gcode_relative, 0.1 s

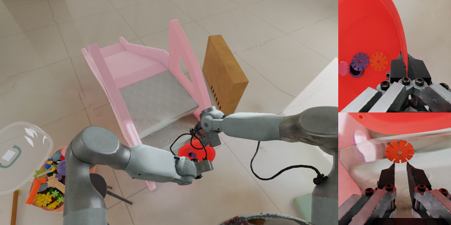R 609 -87 341, 36 13 -92, -32 95 1, 15. L 447 -114 272, 34 -39 -86, -94 -16 -30, 4. Camera 116 68 1222, 59 -3 -81, -5 -100 0

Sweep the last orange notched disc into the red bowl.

T1 G91 G1 X-5.2 Y-2.1 Z0.9 A0.0 B0.0 C0.0 S14.7
T2 G91 G1 X0.0 Y0.0 Z0.0 A0.0 B0.0 C0.0 S0.0
